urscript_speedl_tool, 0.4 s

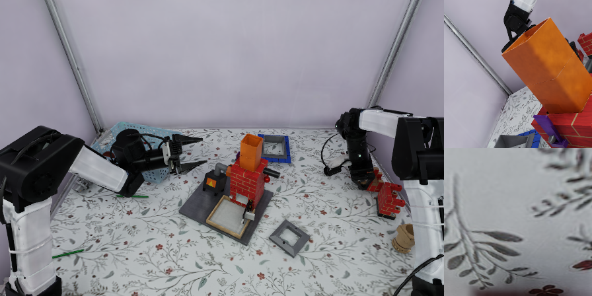R 471 651 613, 36 93 -12, 22 3 97, 74. L -64 470 551, 98 -7 18, 19 62 -76, 61. Camera 678, 0 64 77, 100 1 0

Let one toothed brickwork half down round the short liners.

speedl(in_tool([0.019, 0.071, -0.123, -0.52, 0.26, 0.27]), a=5) # right
rq_move(88) # right
speedl(in_tool([0.000, 0.000, 0.000, 0.00, 0.00, 0.00]), a=5) # left
rq_move(85) # left
